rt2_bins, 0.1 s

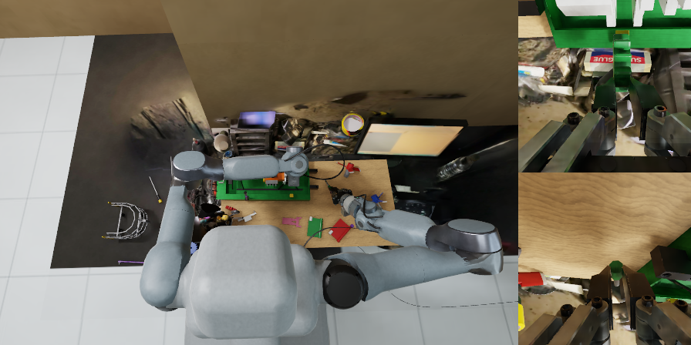R 356 -350 213, 58 26 -77, -38 92 3, 10. L 482 -176 281, 39 -10 -92, 6 100 -8, 12. Camera 60 -28 1460, 29 0 -96, -3 -100 -1

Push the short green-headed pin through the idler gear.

0 136 139 131 130 127 156 255 128 128 128 128 128 128 255
